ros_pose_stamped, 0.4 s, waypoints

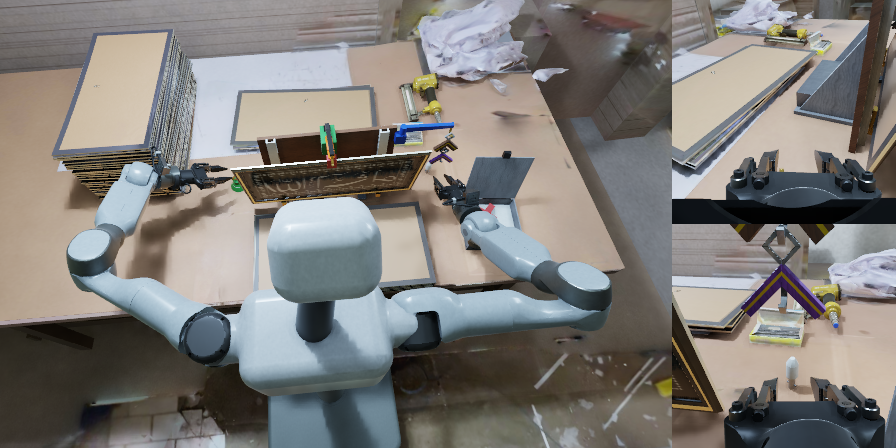R 557 -457 97, 90 11 -43, 13 -99 2, 39. L 633 284 118, 38 -79 -49, -91 -41 -5, 43. Camera -193 -37 1215, 47 -3 -88, -9 -100 -1
right_pose: {position: {x: 0.5573, y: -0.4573, z: 0.0972}, orientation: {x: -0.843, y: -0.058, z: -0.534, w: 0.026}}
right_gripper: {position: 0.0390}
left_pose: {position: {x: 0.6332, y: 0.2844, z: 0.1180}, orientation: {x: 0.717, y: -0.481, z: 0.434, w: 0.256}}
left_gripper: {position: 0.0433}

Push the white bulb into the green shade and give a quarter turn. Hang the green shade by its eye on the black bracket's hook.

right_pose: {position: {x: 0.6219, y: -0.4511, z: 0.0592}, orientation: {x: -0.840, y: -0.034, z: -0.541, w: 0.020}}
right_gripper: {position: 0.0398}
left_pose: {position: {x: 0.6478, y: 0.2942, z: 0.0501}, orientation: {x: 0.752, y: -0.436, z: 0.429, w: 0.247}}
left_gripper: {position: 0.0439}
